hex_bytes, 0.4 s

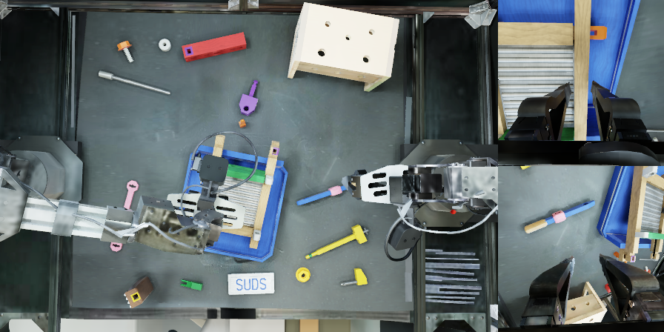R 223 701 6, -39 92 0, -92 -38 -7, 34. L -72 776 -34, 0 97 24, -98 -4 17, 25. Camera 859, 2 100 5, 100 -2 0

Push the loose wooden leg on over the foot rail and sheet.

8008008008008008006EA7F17F581382A90F83E99D
